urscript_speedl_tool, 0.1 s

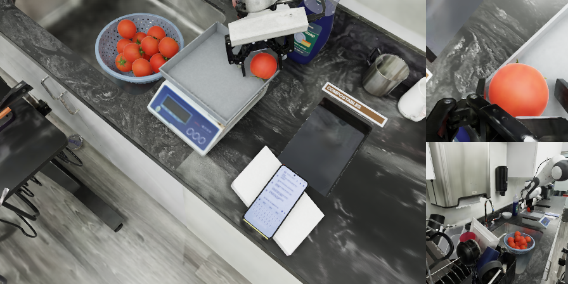R 147 570 445, 26 94 -23, -97 25 -9, 79. Camera 672, 5 91 41, 100 -6 0

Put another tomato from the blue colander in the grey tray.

speedl(in_tool([0.000, 0.000, 0.000, 0.00, 0.00, 0.00]), a=5)
rq_move(27)
